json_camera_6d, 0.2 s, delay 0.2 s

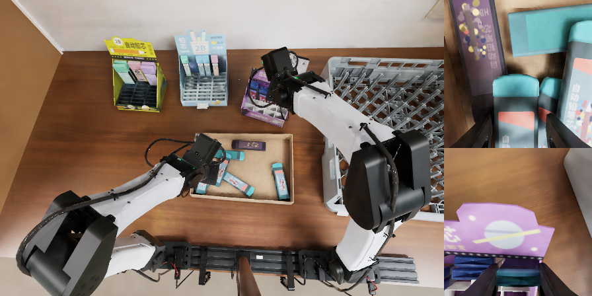R 198 -169 722, 30 -24 92, 93 31 -22, 30. L -51 68 758, 14 5 99, 97 18 -15, 38. Camera 750, -7 -37 -93
{"right": {"position": [0.198, -0.169, 0.722], "rotation": [0.232, -0.921, -0.314, 0.927, 0.307, -0.216], "gripper": 0.030}, "left": {"position": [-0.051, 0.068, 0.758], "rotation": [0.189, -0.982, 0.019, 0.972, 0.184, -0.146], "gripper": 0.038}}

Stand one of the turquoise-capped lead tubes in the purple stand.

{"right": {"position": [0.199, -0.168, 0.723], "rotation": [0.231, -0.921, -0.313, 0.927, 0.307, -0.217], "gripper": 0.045}, "left": {"position": [-0.051, 0.069, 0.759], "rotation": [0.190, -0.982, 0.018, 0.972, 0.186, -0.143], "gripper": 0.022}}
